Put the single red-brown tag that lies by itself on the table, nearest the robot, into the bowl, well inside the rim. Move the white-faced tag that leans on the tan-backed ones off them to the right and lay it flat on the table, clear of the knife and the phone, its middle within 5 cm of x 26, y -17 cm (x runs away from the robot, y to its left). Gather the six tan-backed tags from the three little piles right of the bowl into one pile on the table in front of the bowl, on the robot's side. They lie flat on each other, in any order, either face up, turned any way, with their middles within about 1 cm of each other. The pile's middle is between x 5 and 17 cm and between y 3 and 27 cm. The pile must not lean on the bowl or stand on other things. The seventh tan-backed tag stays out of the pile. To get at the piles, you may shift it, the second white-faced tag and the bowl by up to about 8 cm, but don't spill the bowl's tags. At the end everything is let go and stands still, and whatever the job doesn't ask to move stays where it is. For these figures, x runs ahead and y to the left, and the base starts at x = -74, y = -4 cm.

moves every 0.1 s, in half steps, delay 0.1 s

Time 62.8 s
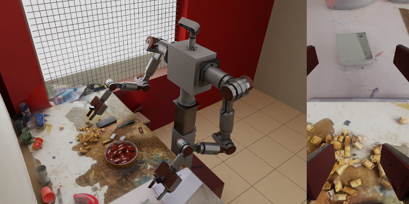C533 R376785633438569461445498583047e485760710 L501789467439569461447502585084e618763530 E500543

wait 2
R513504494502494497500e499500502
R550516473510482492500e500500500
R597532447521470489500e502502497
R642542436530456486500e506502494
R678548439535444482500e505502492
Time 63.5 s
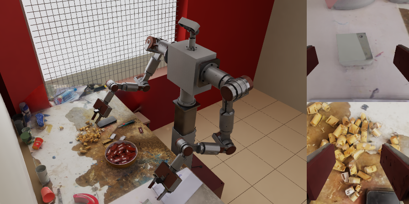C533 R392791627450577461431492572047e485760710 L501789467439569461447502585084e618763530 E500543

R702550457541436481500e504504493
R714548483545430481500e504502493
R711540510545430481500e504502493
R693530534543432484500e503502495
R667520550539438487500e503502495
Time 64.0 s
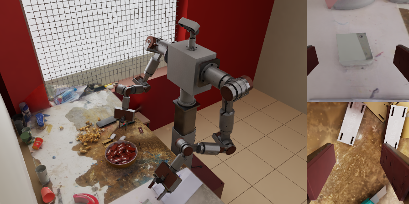C533 R447804622487597478401490511047e486761708 L501789467439569461447502585084e618763530 E500543

R634512558535448489500e503502495
R594504550527460491500e500500496
R552500530515478495500e499500497
R517500511506492499500e500500500
hold
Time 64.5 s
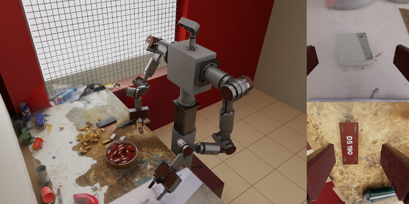C533 R474806633500600500404500473046e487762708 L501789467439569461447502585084e618763530 E500543

hold
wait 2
R506522506e515504514
R514566518500502500500e540510537
R517574522e546510543
R509536515e524504522
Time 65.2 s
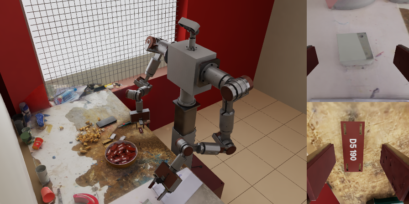C533 R477814635500600500404500472046e491762710 L501789467439569461447502585084e618763530 E500543

R502506504
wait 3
R500502500
R498504499
R498504499
R498504499499502502500
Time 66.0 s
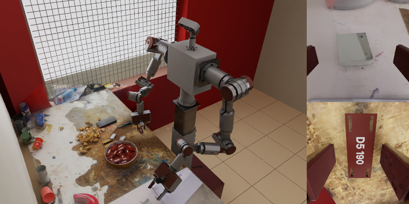C533 R477817636500600500404500473046e494763713 L501789467439569461447502585084e618763530 E500543

R499504502
R500504500
R500504500
R500506500
R500506500
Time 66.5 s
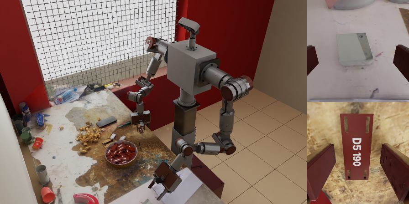C533 R477818636499600499404499473046e494763713 L501789467439569461447502585084e618763530 E500543

R500504500
R500504500
R500506500
R500506500
R500500500
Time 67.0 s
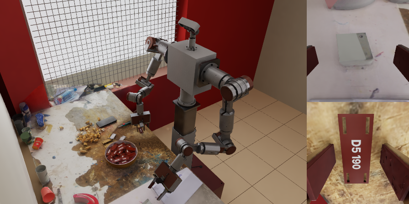C533 R477819636499600499404499474046e494763713 L501789467439569461447502585084e618763530 E500543

R500500500
R500500500
R500496500
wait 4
R500500500500500500471
R500500500500500500471
R500500500500500500489
R500500500500500500490
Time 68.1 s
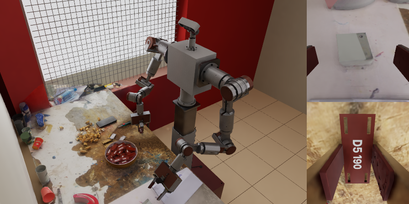C533 R477819636499600499404499473028e494763712 L501789467439569461447502585084e618763530 E500543

R500500500500500500490
R500500500500500500490
R500488500
R500476500
R489452472500516500490
R474430444500532500490
R470424432498532499490
R472424431498532499490
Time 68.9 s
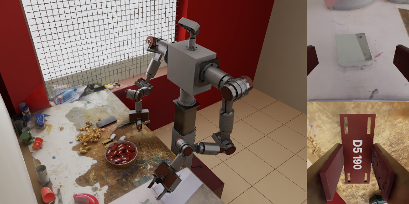C533 R473808629499600500401499489028e493762703 L501789467439569461448502585084e617763530 E500543

R485456460500518500490
R497488489
hold
hold
hold
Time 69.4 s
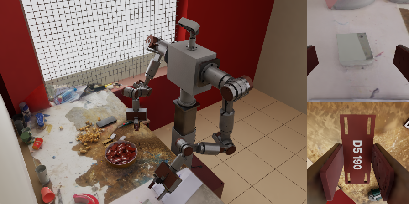C533 R470800621500600499400500500028e490760691 L501789467439569461447502585084e618763530 E500543

R497502493e498498496
R492504476498502499490e492494483
R482506453498506499490e482488468
R472510435498508499490e474480451
R467510420498508496490e469474440
R465510409498508496490e464466430
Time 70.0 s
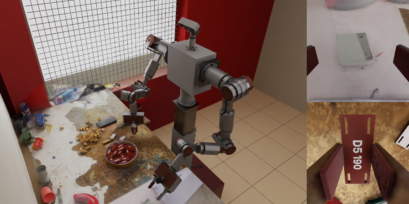C533 R465802611501600499400501505028e486757684 L501789467439569461447502585084e618763530 E500543

R462508403498510499490e462458424
R462504403500512500490e464452421
R462502406500512500490e466446422
R464500411500512500490e468444426
R466498422501512503490e472442431
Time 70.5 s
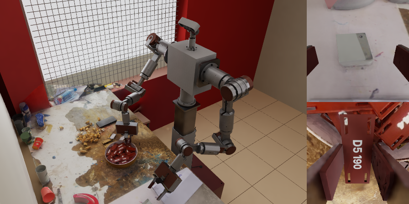C533 R455805586503600499401503516028e477745664 L501789467439569461448502585084e618763530 E500543

R469496433501512503490e479446440
R472496447501510503490e483450447
R476494459501508503490e488456459
R483494471501506503490e491466469
R490496482e496480481
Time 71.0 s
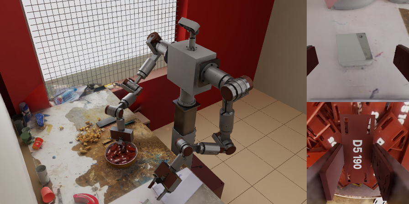C533 R448805572500600500403500526028e472732650 L501789467439569461447502585084e618763530 E500543

R497498493e498490492
hold
hold
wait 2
R498502499500502500490
R499506497
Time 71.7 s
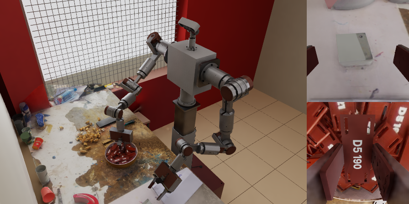C533 R447805570500600500404500527028e471730648 L501789467439569461447502585084e618763530 E500543

R499508497
R498508499
R500504500501502498514
R500502500500502500514
R500500500500500500506
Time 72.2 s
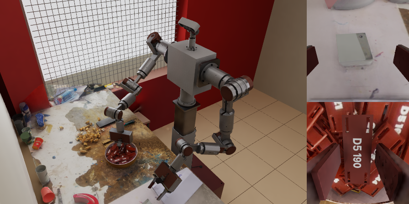C533 R447806570500600500404500528038e471730648 L501789467439569461447502585084e618763530 E500543

hold
hold
hold
R500488500
R500476500
R489458521485498505500
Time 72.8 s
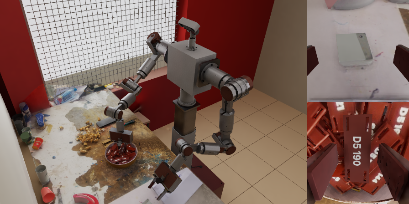C533 R447805570500600500404500527041e471731650 L501789467439569461447502585084e618763530 E500543

R480442544471496508500
R477446563478496505500
R475442562483498504500
R475438558492500502500
R475438558
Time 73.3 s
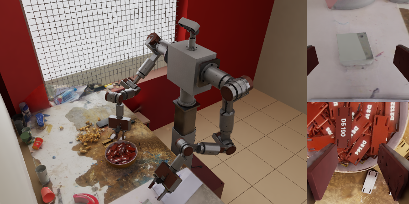C533 R442788581495598482403500524041e467742668 L501789467439569461447502585084e618763530 E500543

R485466531e476494520
R496494507
hold
hold
hold
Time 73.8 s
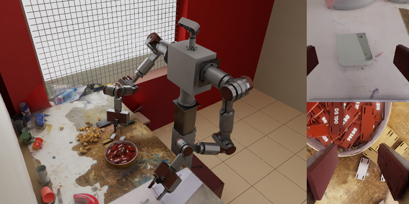C533 R439782587495598482403500525041e462743674 L501789467439569461448502585084e618763530 E500543

R488522519e496508521
R462572564e490528576
R440624618e488544636
R434644657e495542669
R447626658502500501500e503528660
R470580611e505514608
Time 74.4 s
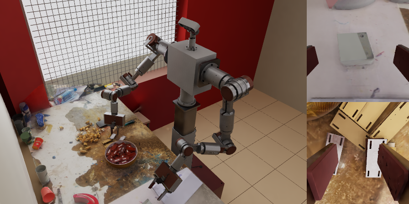C533 R427807612495598481403500524041e461750698 L502789467439569461447502585084e618763530 E500543

R489530547e504504543
R499504509
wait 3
R500502500
R499504497
R500502496
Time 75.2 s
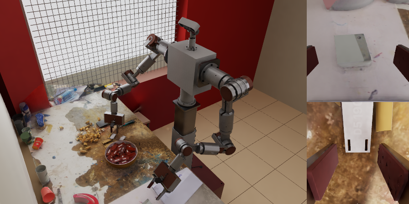C533 R425815624495598482403500525041e462752711 L500789467439569461448502585084e617763529 E500543

R500502496
R499504497
R499504497
R501504498
R501504498500498500500
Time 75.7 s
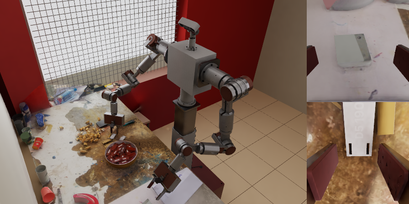C533 R425815623495598482403500525041e462752711 L500789467439569461448502585084e617763529 E500543

R500504496
R500504496
hold
R500504500
R500506500
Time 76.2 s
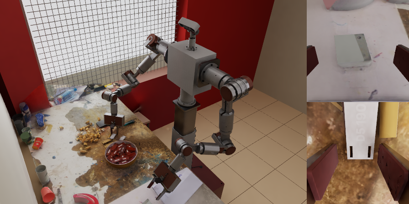C533 R425816622495598482403500524041e463752710 L500789467439569461448502585084e617763529 E500543

R500504500
R499504497
R499504497
R500504500
R500506500
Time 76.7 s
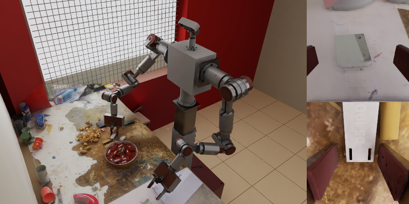C533 R425817622495598482403500524041e463752710 L500789467439569461448502585084e617763529 E500543

R500504500
R500504500
R498506499
R500506500
R500504500
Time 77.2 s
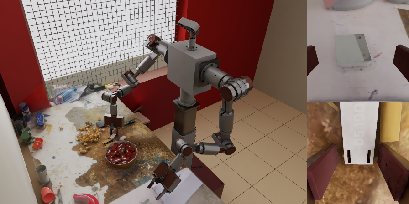C533 R425818622495598481403500524041e463752710 L500789467439569461448502585084e617763529 E500543

R500504500
R501506498
R500500500
R500500500
R500500500
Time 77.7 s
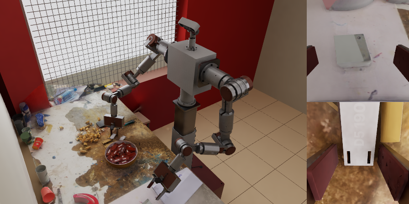C533 R425819622495598481403500524041e463752709 L500789468439569461448502586084e617763529 E500543

R500498500
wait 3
R500502500500500500476
R500502500500500500476
R500500500500500500490
R500500500500500500490
R500500500500500500490
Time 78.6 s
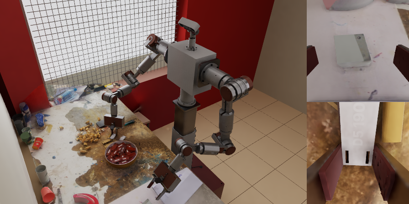C533 R425819621495598481403500524029e463752710 L500789467439569461448502585084e617763529 E500543

R501488503
R500478507
R496456530504516498490
R491440553508530495490
R492464532504516498490
